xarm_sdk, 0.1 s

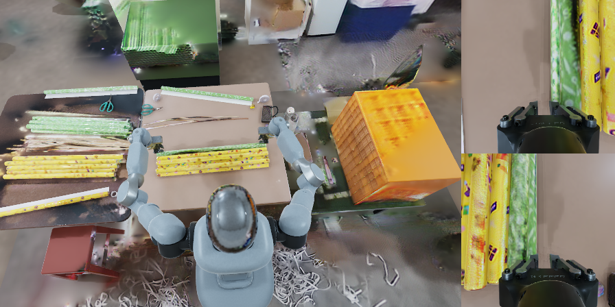R 661 -222 22, 25 23 -94, 96 3 26, 20. L 642 417 21, 26 -15 -95, -96 -3 -26, 20. Camera -141 5 1435, 45 -2 -89, -7 -100 -1
right.set_servo_cartesian([660.6, -221.6, 21.7, 164.4, -12.7, 95.1])
right.set_gripper_position(163)
left.set_servo_cartesian([641.9, 417.1, 20.9, -164.7, -8.8, -90.5])
left.set_gripper_position(168)

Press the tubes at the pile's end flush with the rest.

right.set_servo_cartesian([671.5, -222.8, 35.3, 164.4, -12.7, 95.0])
right.set_gripper_position(165)
left.set_servo_cartesian([653.0, 418.7, 35.1, -164.5, -8.9, -90.5])
